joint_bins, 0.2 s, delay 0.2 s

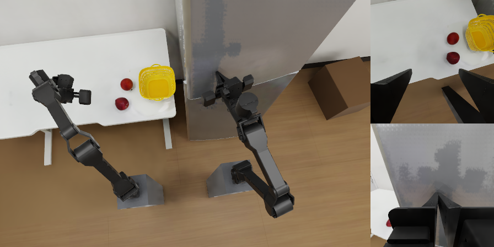R joints 15 53 60 -11 0 0, 325 -157 492, 96 28 -7, 28 -96 0, 0. L joints 30 118 113 -66 21 41, 434 430 264, 44 -15 -88, -26 -96 4, 86. Camera -85 14 1224, 32 -4 -95, -13 -99 0

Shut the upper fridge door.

128 138 134 129 128 128 0 128 128 128 128 128 128 255
